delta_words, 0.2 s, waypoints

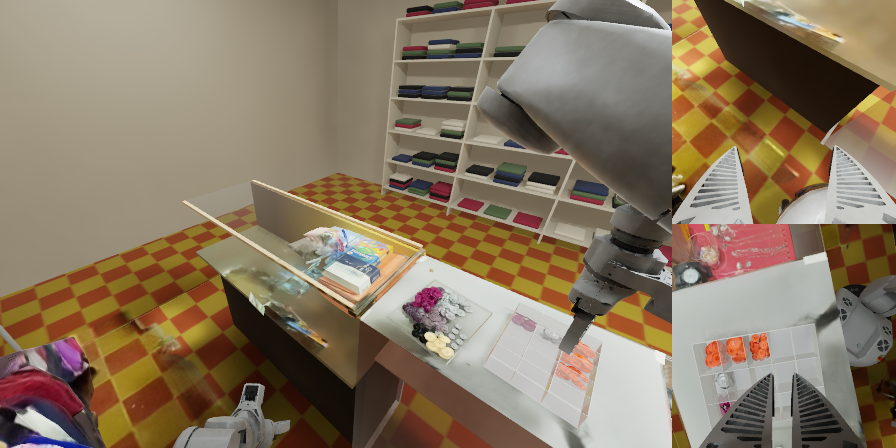R 475 481 361, 0 100 0, -82 0 -57, 24. L -198 858 384, 0 87 49, 100 1 -2, 119. Base. Head 0 30. Camera 610, 0 49 87, 100 0 0

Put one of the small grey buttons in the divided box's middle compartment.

R right 0 tipaway 0 close 1 L right 0 B519496515
